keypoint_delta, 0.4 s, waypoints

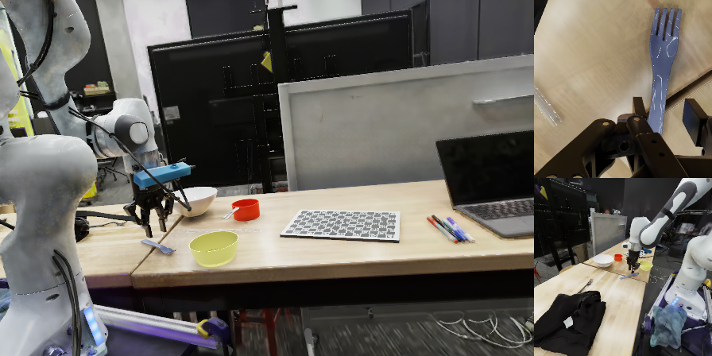R -338 323 890, 1 100 0, -69 1 -72, 37. Camera 375, -3 23 97, 99 11 0

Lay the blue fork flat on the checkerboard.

R497549501496500495500499504
